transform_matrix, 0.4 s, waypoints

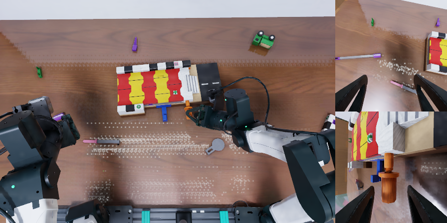R 326 -36 45, 37 74 -57, 9 -64 -77, 47. L 245 337 213, 69 25 -68, 33 -94 -1, 68. Camera 54 30 794, 35 2 -93, 0 -100 -2
right matrix: 0.925 0.090 0.369 0.326 -0.232 -0.635 0.737 -0.036 0.301 -0.767 -0.567 0.045; gripper: 0.047
left matrix: 0.647 0.334 0.685 0.245 0.218 -0.942 0.254 0.337 0.731 -0.015 -0.682 0.213; gripper: 0.068

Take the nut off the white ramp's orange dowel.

right matrix: 0.938 0.060 0.342 0.325 -0.236 -0.612 0.755 -0.024 0.255 -0.789 -0.560 0.040; gripper: 0.046
left matrix: 0.648 0.334 0.685 0.245 0.219 -0.943 0.253 0.337 0.730 -0.014 -0.684 0.212; gripper: 0.067
